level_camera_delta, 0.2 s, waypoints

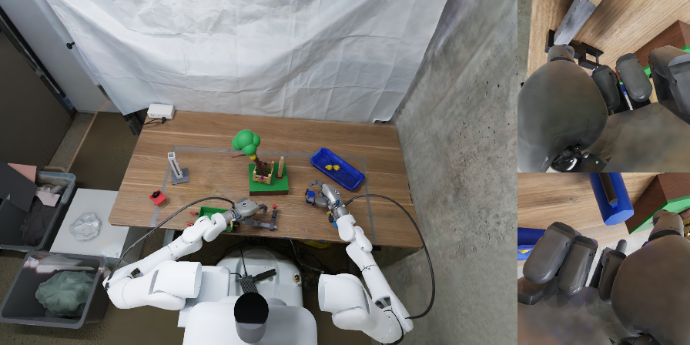R 260 1208 621, -66 66 35, -37 12 -92, 49, tips -35 -137 237, -31 -197 238, -7 -141 131, 15 -145 126, 32 -145 125. L 33 1229 502, 41 91 5, 37 -21 91, 40, tips -50 137 239, -50 186 239, -17 134 146, 1 139 144, 16 149 121. Camera 1299, 2 86 51, 100 -2 0

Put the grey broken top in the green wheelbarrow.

R500500500500500500503t500500500i500500500m500500500l500500500 L500510498495496510499
